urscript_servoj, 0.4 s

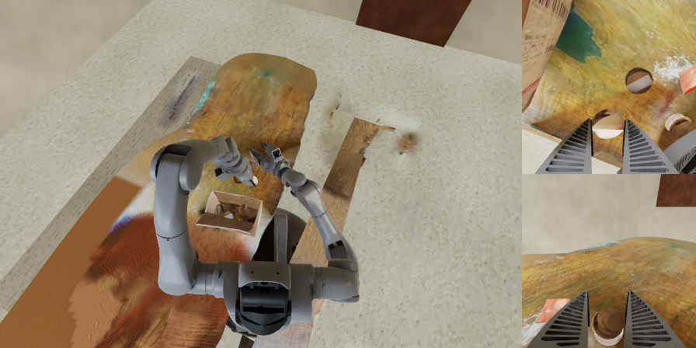R joints -66 -18 -25 -118 31 -55 -4, 667 50 73, 78 52 -36, 56 -83 1, 57. L joints -70 0 167 -116 61 -6 24, 486 64 77, 20 -26 -94, 94 31 11, 47. Camera -190 8 1259, 51 1 -86, 3 -100 1
servoj([-1.1462, -0.3183, -0.4327, -2.0512, 0.5343, -0.9613, -0.0741]) # right
rq_move(135) # right
servoj([-1.2166, 0.0077, 2.9142, -2.0207, 1.0623, -0.1076, 0.4263]) # left
rq_move(155) # left

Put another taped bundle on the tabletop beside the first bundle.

servoj([-1.1973, -0.0095, 2.9276, -2.0086, 1.0814, -0.0876, 0.4500]) # left
rq_move(158) # left
